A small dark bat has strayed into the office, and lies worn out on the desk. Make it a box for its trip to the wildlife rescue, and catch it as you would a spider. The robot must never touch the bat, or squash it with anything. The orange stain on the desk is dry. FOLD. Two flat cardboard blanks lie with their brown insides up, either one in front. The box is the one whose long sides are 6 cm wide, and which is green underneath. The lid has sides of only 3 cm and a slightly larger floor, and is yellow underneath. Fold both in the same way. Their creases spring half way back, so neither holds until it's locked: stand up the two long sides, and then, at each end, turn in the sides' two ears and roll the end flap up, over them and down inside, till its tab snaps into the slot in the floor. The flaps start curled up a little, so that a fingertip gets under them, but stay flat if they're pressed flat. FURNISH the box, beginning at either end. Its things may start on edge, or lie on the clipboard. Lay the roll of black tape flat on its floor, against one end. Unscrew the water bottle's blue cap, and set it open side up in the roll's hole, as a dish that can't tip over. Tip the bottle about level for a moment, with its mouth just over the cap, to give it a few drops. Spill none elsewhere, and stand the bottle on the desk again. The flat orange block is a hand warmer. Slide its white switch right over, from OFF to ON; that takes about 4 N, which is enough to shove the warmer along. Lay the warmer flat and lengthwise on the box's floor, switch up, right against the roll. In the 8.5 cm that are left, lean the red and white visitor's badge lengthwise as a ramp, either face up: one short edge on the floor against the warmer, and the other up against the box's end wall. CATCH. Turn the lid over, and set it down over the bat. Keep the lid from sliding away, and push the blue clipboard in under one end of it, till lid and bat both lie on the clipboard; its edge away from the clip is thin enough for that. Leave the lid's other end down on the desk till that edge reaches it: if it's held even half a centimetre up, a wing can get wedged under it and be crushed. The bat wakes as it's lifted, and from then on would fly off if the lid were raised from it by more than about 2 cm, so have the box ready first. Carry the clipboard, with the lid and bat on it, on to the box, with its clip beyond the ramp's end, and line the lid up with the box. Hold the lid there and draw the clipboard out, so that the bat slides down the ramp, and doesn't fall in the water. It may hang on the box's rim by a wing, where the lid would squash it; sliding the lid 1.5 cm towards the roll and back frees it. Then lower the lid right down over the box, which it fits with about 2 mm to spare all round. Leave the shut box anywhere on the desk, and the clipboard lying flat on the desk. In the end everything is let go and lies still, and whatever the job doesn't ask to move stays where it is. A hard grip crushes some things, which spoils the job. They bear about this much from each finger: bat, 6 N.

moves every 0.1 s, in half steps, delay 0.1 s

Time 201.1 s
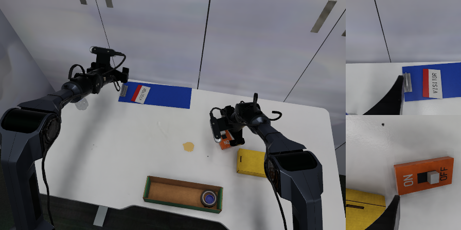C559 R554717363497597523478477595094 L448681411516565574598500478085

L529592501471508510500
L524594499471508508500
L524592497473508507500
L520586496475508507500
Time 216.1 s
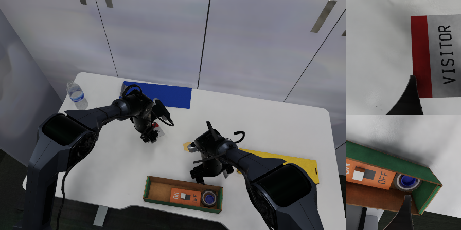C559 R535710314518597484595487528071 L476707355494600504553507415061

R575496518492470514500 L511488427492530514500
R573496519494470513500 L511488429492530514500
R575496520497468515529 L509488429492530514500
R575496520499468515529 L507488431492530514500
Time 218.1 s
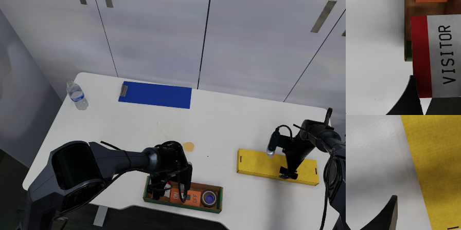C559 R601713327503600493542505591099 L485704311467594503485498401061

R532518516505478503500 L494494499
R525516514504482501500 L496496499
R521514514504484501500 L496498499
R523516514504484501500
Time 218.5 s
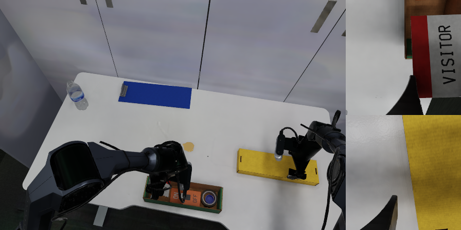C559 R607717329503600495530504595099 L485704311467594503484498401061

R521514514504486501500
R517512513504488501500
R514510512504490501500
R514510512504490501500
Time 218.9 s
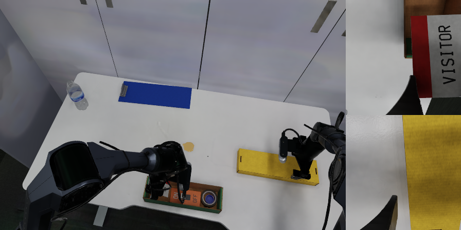C559 R611719330503600496523503597099 L484704311466594503484498401061

R514510512502490502500
R510508510502492502500
R506506509
R501504508
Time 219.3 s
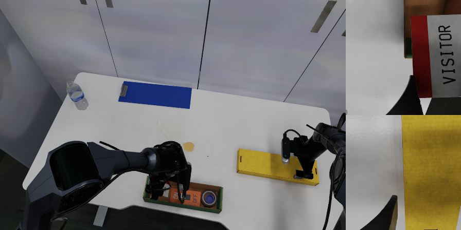C559 R613721331502600497519502598099 L484704311466594503484498401061

R499502506
R499502506
R499500506
R499500504
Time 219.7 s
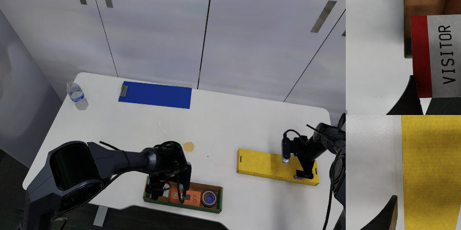C559 R613721331502600498518502598099 L484704311466594503484498401061

hold
hold
hold
L500522498
L497542496500498500500
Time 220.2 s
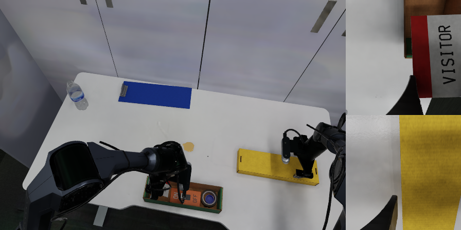C559 R613721331502600498518501598099 L484704311466594503484498401061

L499558496
L500570498
L502572500
L502572502
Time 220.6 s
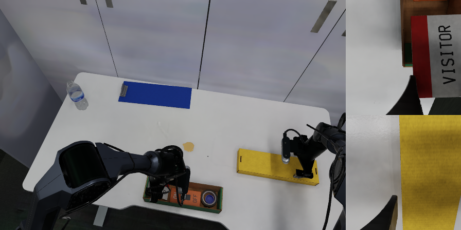C559 R613721332502600498518501598099 L484711310466594503483498401061

L502562502501498496500
L500552502
L500542502501496494500
L501536504499496492500
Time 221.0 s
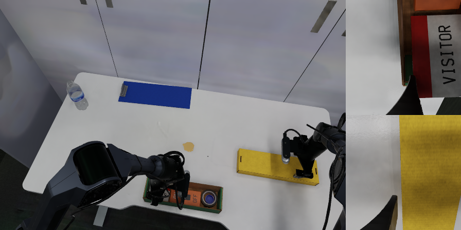C559 R613721331502600498518501598099 L484719310468595504482498402061

L499528504498496490500
L498524502498496490500
L498518500499496492500
L500512502499496494500
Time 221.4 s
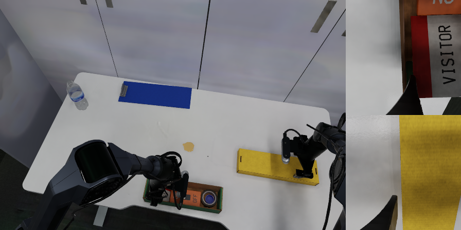C559 R613721331502600498518501598099 L484723310472596504483499401061

L502510502499498496514
L502508502500498498509
L500506502
L500506500
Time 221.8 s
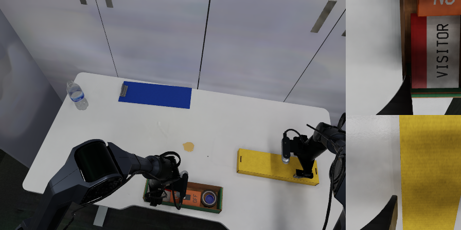C559 R613721332502600498518501598099 L484723310473596504483499401071

L500506500
L500506500
L498504500
L500504498
L500504498
L500464498
L498424498
L490430524500486492500
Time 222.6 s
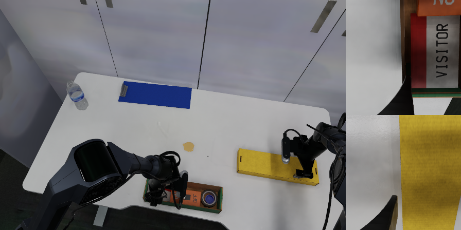C559 R613721332502600498518501598099 L484722310473596503484499401070

L481452548503472485500
L472480564507462482500
L472490568508460480500
L479490573512460477500
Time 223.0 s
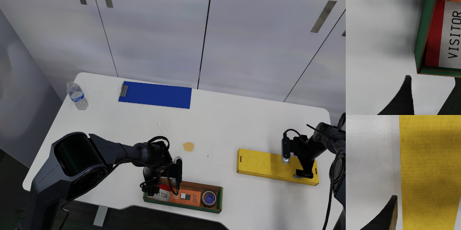C559 R613721332502600498518501598099 L480716317479598500499500400070

L482488575514460475500
L480488577514460475500
L480488579516460475500
L478488579516460477500
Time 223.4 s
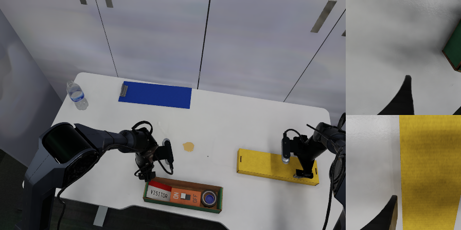C559 R613721332502600498518501598099 L476717329490600503521505402070

L477486582518460476500
L478486586518460476500
L478488588520460476500
L487488559515472483500
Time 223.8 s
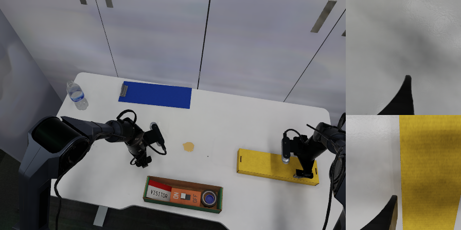C559 R613721332502600498518501598099 L471717342501599510544509410070

L488490563515474483495
L485492570517472483495
L491492559513478485490
L487490570517474484490
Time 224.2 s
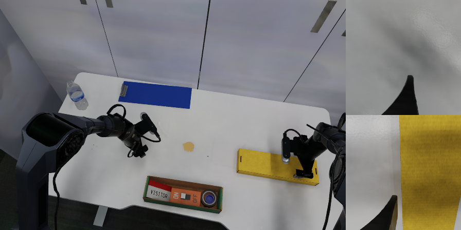C559 R613721332502600498518501598099 L467718352507598518558510419064

L484490578519472482490
L490488567517476484490
L486488574519476484490
L481488583521474482490
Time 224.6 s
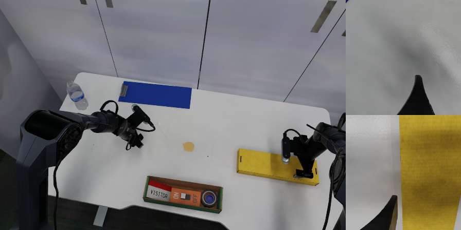C559 R613721332502600498518501598099 L463719361511596526569511429048

L488486574519478484494
L484484578521478484500
L482486585523476483500
L486486574522478486500
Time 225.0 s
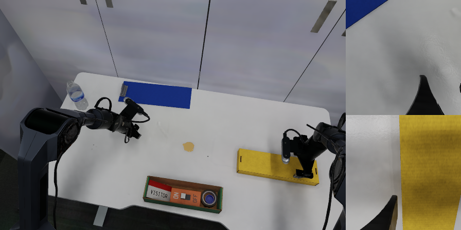C559 R613721332502600498518501598099 L460720372515592536579511439040

L482484579523478483500
L480484585525476483500
L484482578524480485500
L481482583526480485500
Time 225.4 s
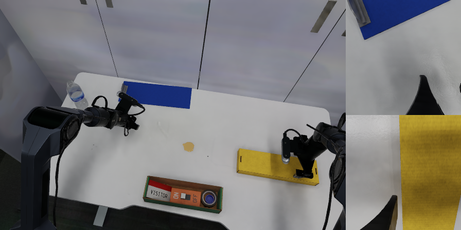C559 R613721332502600498518501598099 L456721383516586548587511451040

L480482587527480483500
L482482579526482485500
L479480583526482485500
L478478590530482484500
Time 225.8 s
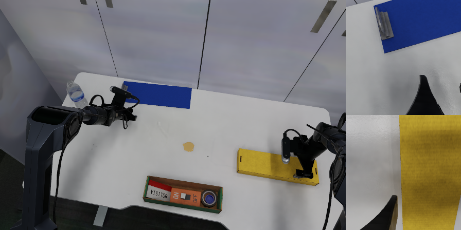C559 R613721332502600498518501598099 L451722394516579559592509462040

L482478579528482485500
L480476577528482485500
L482476577528484485500
L484476574528486487500
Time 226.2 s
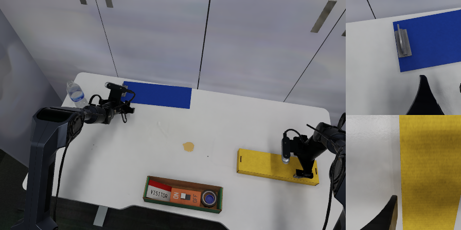C559 R613721332502600498518501598099 L447723405516570569596506472040

L488474555522490490500
L491474549519492490500
L494472546519492490500
L494472544519492490500
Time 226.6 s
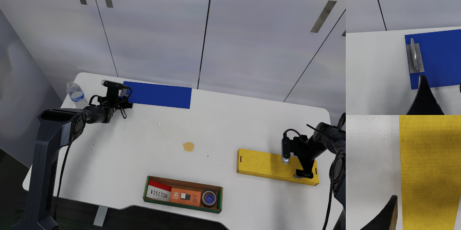C559 R613721332502600498518501598099 L445724412514563576598504478040

L495472540517494493500
L495472536515494493500
L497472535515494493500
L496470533515494493500
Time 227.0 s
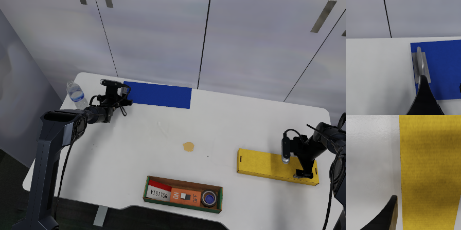C559 R613721332502600498518501598099 L443724416514558580598502482040

L498472533515496495500
L497472529513496495500
L501472524511498496500
L502470520507498497500
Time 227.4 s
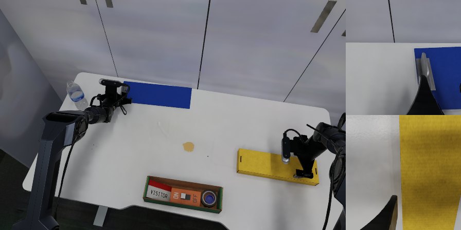C559 R613721332502600498518501598099 L442724419513555583599502484040

L503470518507498497500
L503470516507500497500
L503470516506500497500
L505472515506500499500
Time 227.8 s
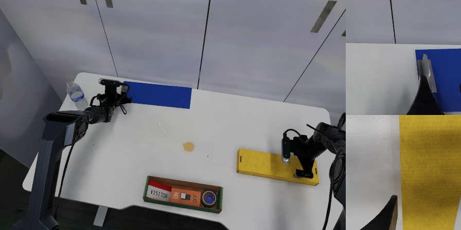C559 R613721332502600498518501598099 L442724419512554583599501485040

L505474513506500499500
L504480509
L501484506
L503486504
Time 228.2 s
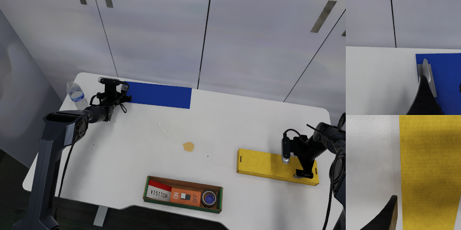C559 R613721332502600498518501598099 L442722421512553584599500485040

L503488504
L500494502
hold
hold
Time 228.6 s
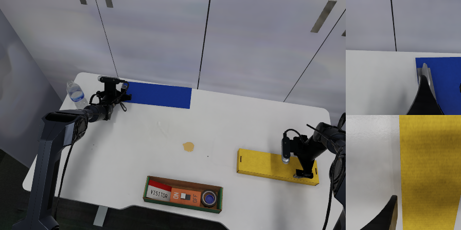C559 R613721332502600498518501598099 L442721421513552585599500485040

hold
R501518496516500497500 L501522506
R500536492531500494500 L501542514
R503548495531500494500 L502560522
R504550501525500493500 L502576522
R507532513513498495500 L503576528494500501500
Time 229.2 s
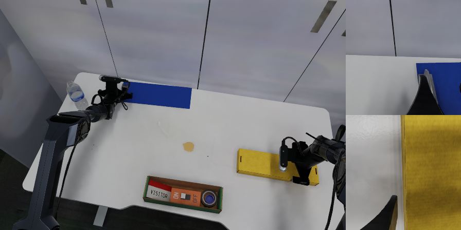C559 R613727330504599511519489598099 L443723425513549586599500485040

R503524516502498500500 L505568536494500501500
R502514512494498501500 L502550522494500501460
R500510508488500502500 L499536504492500501460
R496512499482500503500 L499528492494498501476
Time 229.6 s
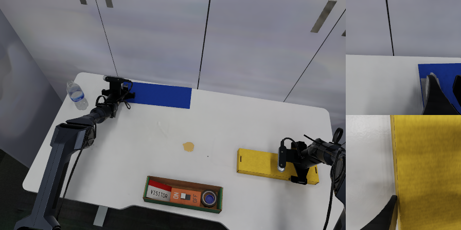C559 R614731333505599514519485597099 L444730431513549586599500485014

R495514495480498504500 L498526490494498501500
R492522489478498504500 L498526490
R491530487476498504500 L496526491
R490524488480498504500 L509520464
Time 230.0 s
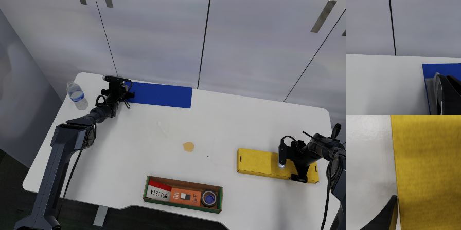C559 R615734333503600506520494598099 L443730432512549586599500486003

R491514487488498502500 L520514435494502501498
R492504491492496500500 L522512435494502501498
R493500495496498499479 L533512429494504501498
R493500495496498501479 L540512419494504501498
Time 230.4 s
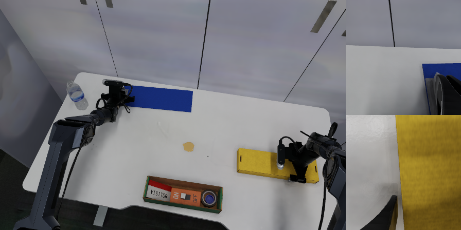C559 R615736332502600501520499598095 L444730425511550586599501487003

R493502493496498501488 L539512425496504501498
R495502495496498501488 L531512419496504501498
R495500495498498500488 L520512411496504499498
R497500496 L513512418496504499498
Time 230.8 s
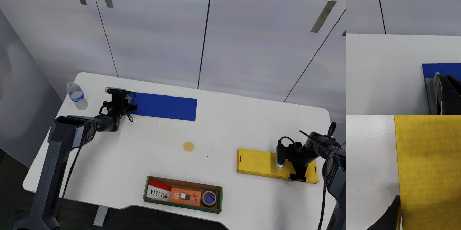C559 R614736332502600500519500598091 L448730414512550586599501486003

R497502496 L507512417
R497502496 L499514411496506501498
L499514419496506501498
L498514415494506501498
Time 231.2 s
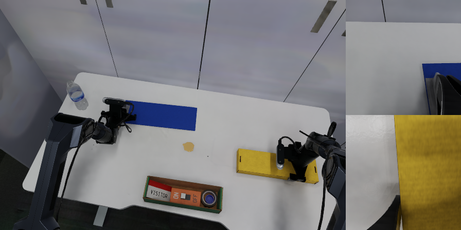C559 R614736332502600500519500598091 L447730402513550586599501485003

L496514413494506501498
L497512417494504501498
L498514427496504501498
L500516437494504499498
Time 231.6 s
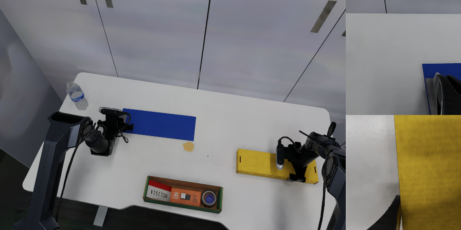C559 R614736332502600499519500598091 L445730391513549586599500484003

L501518443494506499498
L502520449494506501498
L502522455492504501498
L500522459492504501498
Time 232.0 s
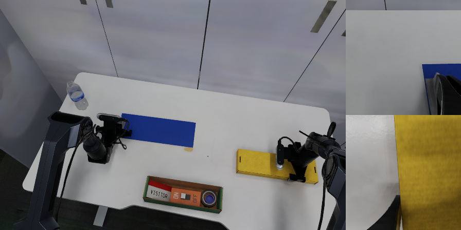C559 R614736332502600499519500598091 L444730385515548586599500483003

L501522461492504500498
L502522465492502500498
L502522469492502501498
L501522473492502501528
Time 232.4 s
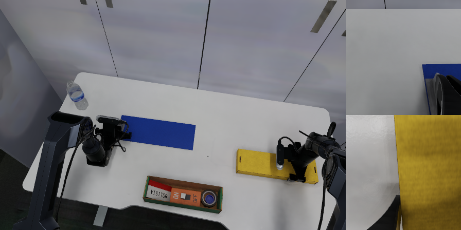C559 R614736332502600499519500598091 L444730383515548586598501483003

L503522475492502501528
L504520479492502501518
L505510485
L504504491
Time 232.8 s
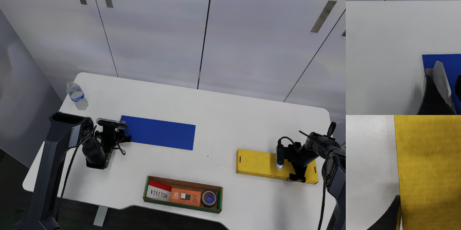C559 R614736332502600499519500598091 L444733380515551585598501482029

L503502495
hold
L502500500484502499500
L502502500469502500500
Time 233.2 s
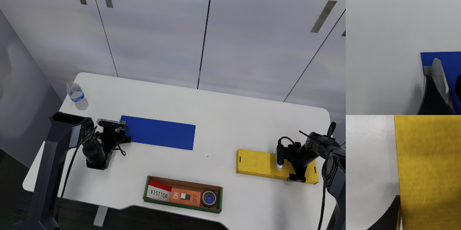C559 R614736332502600499519500598091 L444734379515553584598501482029

L500498502458500502500
L499494506456498502500
L498490513456498502500
L497488515458498502500
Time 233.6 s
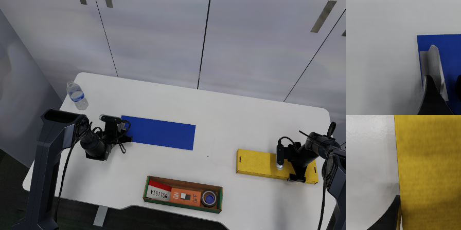C559 R614736332502600499519500598091 L446736377515572568598498480029

L495488515456498504500
L492490514456500506500
L494488513456500506500
L494488511457500508500
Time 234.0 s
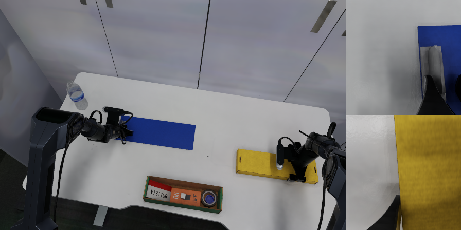C559 R614736332502600499519500598091 L446737378513588546598496480029

L492486512457498510500
L492486510457498510500
L491494506456498513500
L490500500454498513500
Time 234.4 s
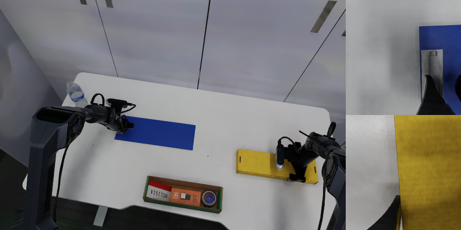C559 R614736332502600499519500598091 L446736379508597523598497480029

L489500498467498510470
L491498498483498505470
L494498501494498501486
L495498505
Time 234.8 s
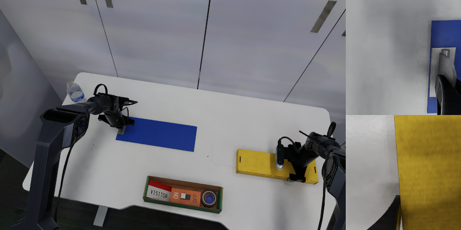C559 R614736332502600499519500598091 L445736379503600506598498481003

L495498507
L495498507
L497498505
L499498504
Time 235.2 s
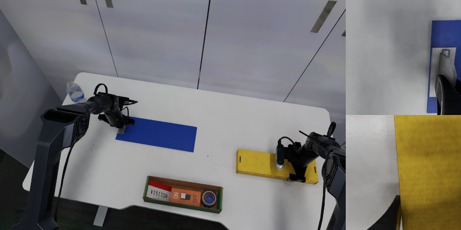C559 R614736332502600499519500598091 L445736379503600506598499481003

hold
hold
hold
hold
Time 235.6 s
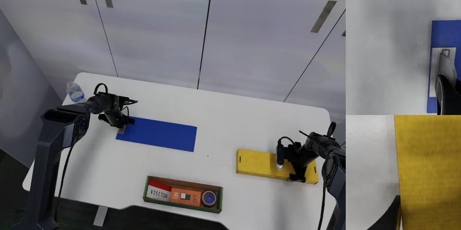C559 R614736332502600499519500598091 L445736379503600506598498481003

R471500506
R441500511
R445500510
R433500511
R427498512
